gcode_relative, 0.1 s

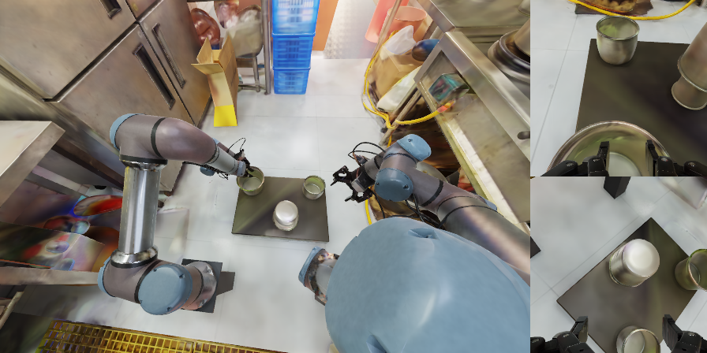R 381 -257 530, -2 35 -94, 69 68 24, 78. L 595 174 270, -8 -60 -79, -100 3 8, 40. Camera 61 -18 1204, 48 10 -87, 9 -99 -6

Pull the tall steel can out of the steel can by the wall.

T1 G91 G1 X0.4 Y8.3 Z-27.8 A2.5 B3.0 C-3.0 S77.6
T2 G91 G1 X-27.3 Y-9.6 Z1.5 A-1.4 B-0.6 C1.2 S54.0
